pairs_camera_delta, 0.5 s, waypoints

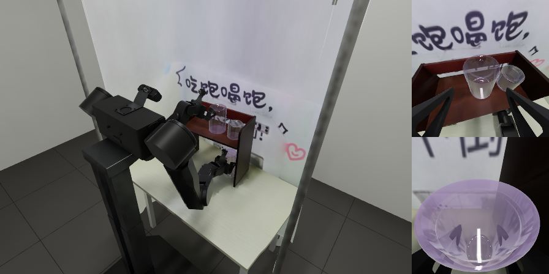R 144 146 1465, 64 -20 74, 75 37 -55, 64. L 11 -138 1304, 65 -1 76, 70 40 -59, 97. Camera 1050, 0 -83 -56

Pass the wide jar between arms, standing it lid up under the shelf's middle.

R: position x=+1 y=+1 z=+0 grip=+17 | L: position x=+30 y=+3 z=+34 rotation rx=-0.3 ry=+0.2 rz=-0.3 grip=+1
